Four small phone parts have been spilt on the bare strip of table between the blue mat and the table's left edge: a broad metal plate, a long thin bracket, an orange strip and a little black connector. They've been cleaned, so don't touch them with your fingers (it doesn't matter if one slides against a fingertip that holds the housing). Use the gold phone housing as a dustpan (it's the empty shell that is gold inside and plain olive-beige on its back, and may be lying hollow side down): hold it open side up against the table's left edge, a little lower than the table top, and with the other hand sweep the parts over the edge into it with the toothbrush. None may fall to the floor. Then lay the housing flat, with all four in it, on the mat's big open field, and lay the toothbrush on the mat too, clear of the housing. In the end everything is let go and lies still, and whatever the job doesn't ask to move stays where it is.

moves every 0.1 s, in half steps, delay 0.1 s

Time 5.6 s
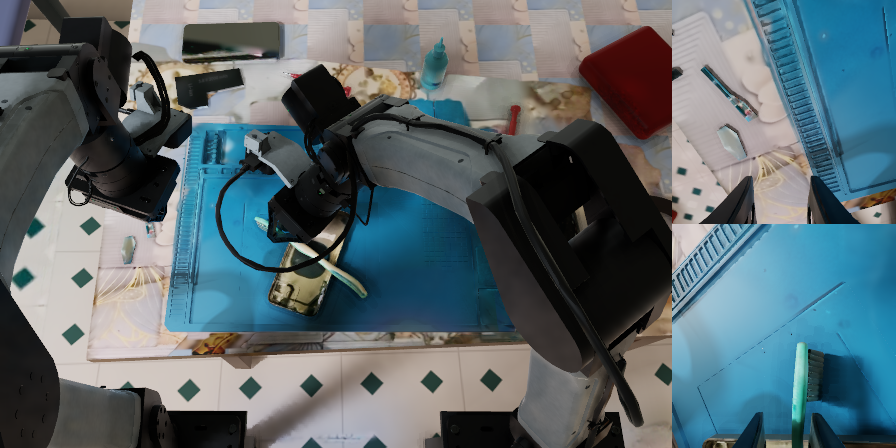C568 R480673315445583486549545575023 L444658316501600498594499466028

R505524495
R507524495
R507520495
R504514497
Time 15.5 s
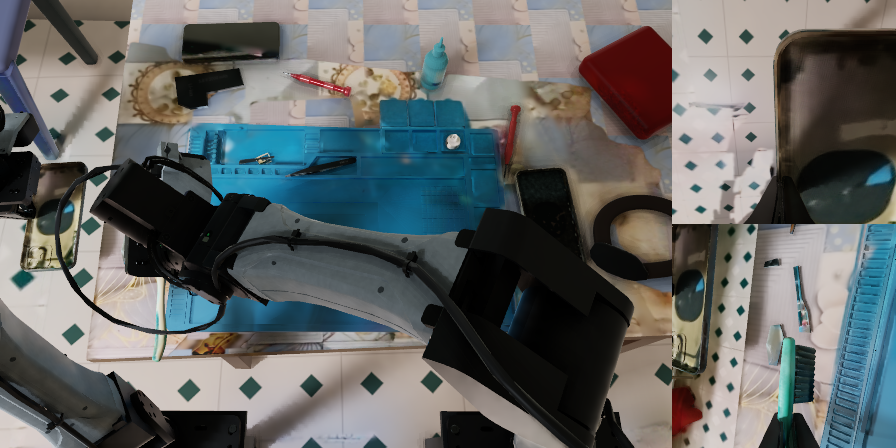C568 R443659306448579532585551513006 L400674322504600497600497505002

R460554504500530488495 L507566507503506493499
R502572508496524482495 L505546507503504495499
R518576509496518482495 L505534505503504495499
R517558505499512486495 L507528503501504494499
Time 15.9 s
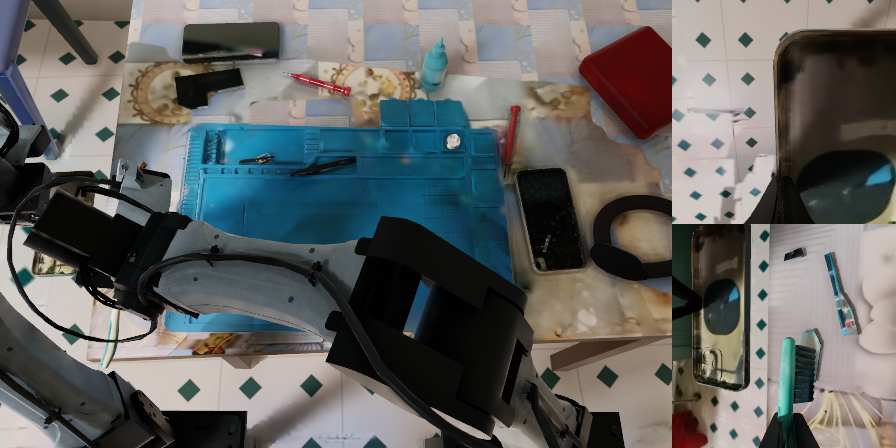C568 R434667305456582536588547503006 L400680322503600498600497504002

R511540504500508490495 L508526498500504492499
R507522505503506495495 L508524498498504492499
R503512505504506497495 L510524498498504492499
R501506506504506499495 L509522496498502492499
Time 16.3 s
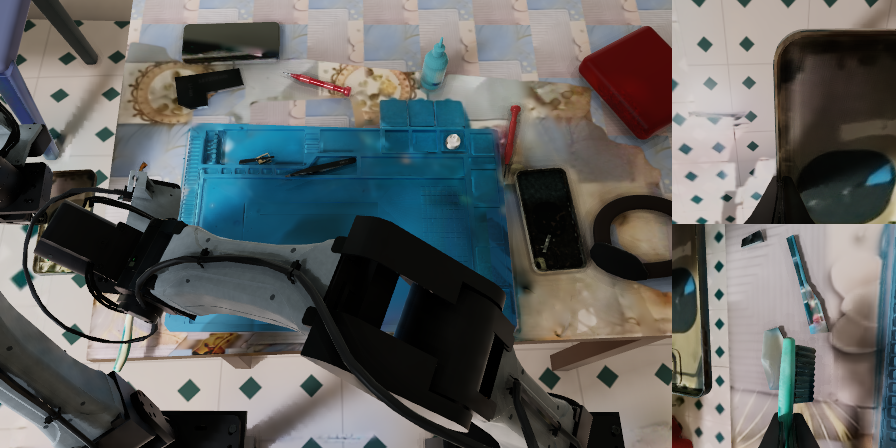C568 R436673305460585535591542500006 L400681323504600499600496503002

R501506506504506499495 L507514496
R501506506504506499495 L504506499
R501506506504506499495
R501506504
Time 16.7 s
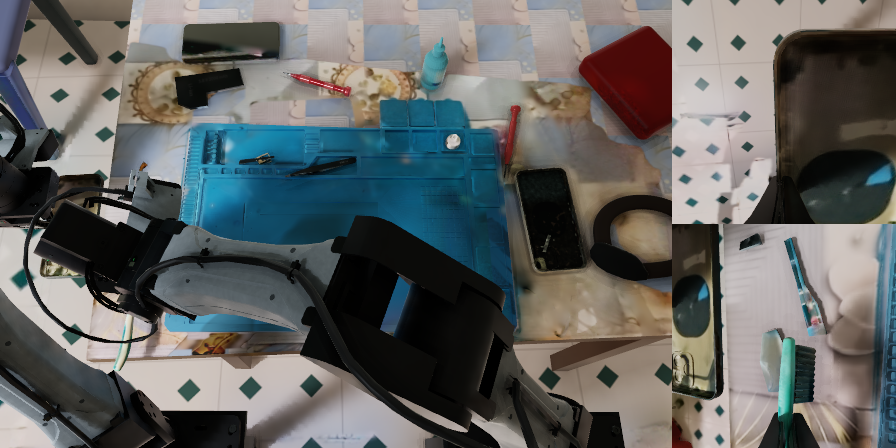C568 R436673306461585536591542499006 L401684323506600498600494502002

hold
hold
hold
hold
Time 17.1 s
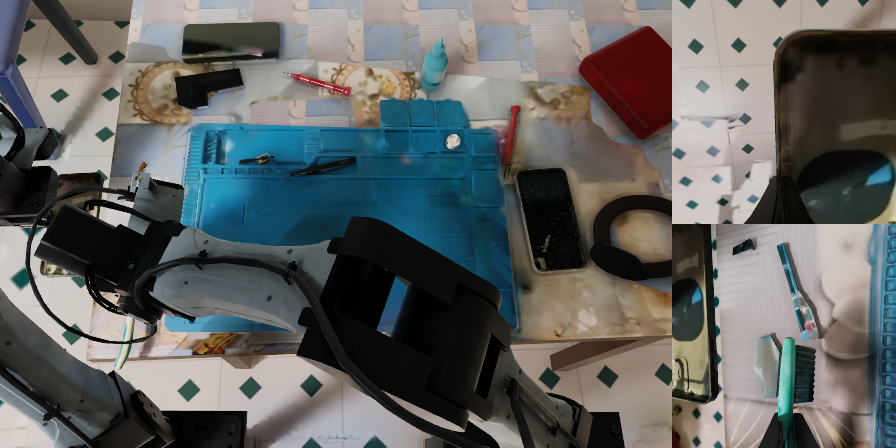C568 R436674306462584538591542498006 L401684323506600499600494502002

hold
hold
hold
hold
